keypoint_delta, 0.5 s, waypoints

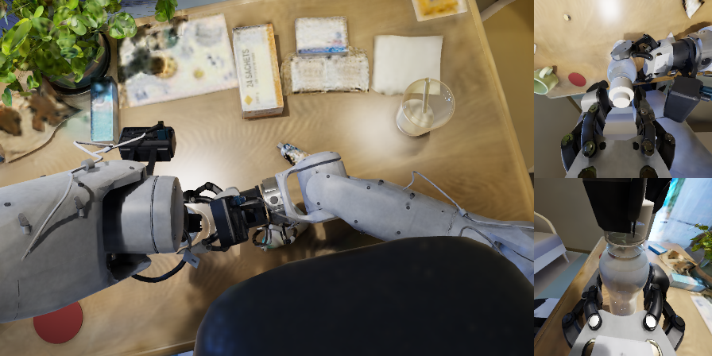R -145 891 66, -97 1 -26, -26 -9 96, 72. L -136 804 64, 0 100 5, 100 0 2, 41. Camera 1059, 0 99 16, 100 0 0

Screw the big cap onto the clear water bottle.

R500501499496500512503500492 L501504500490500486513499512
